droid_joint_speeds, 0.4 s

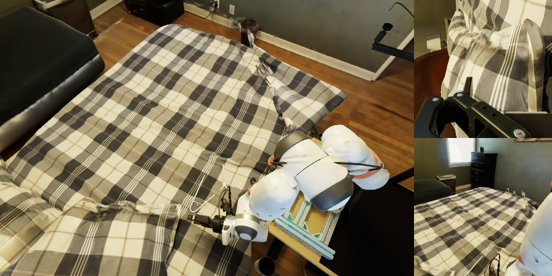R joints 61 44 2 -128 -139 110 82, 399 474 137, 89 38 -26, -23 -11 -97, 87. Camera 228 586 1203, 29 -41 -86, -81 -58 0

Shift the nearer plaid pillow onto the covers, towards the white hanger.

[0.00, 0.00, 0.00, 0.00, 0.00, 0.00, 0.00, 0.01]
